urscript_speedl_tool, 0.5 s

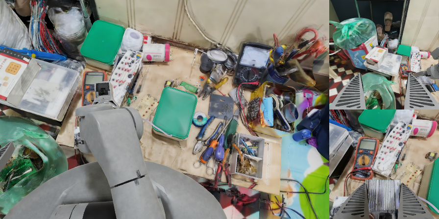R -116 737 249, -6 92 38, 99 1 13, 88. L -356 516 91, -6 59 80, 100 -1 8, 119. Camera 835, 7 94 35, 100 -7 0

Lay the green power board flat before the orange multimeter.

speedl(in_tool([-0.015, -0.047, 0.015, -0.08, 0.01, 0.19]), a=5) # right
rq_move(153) # right
speedl(in_tool([0.000, 0.000, 0.000, 0.00, 0.00, 0.00]), a=5) # left
rq_move(2) # left
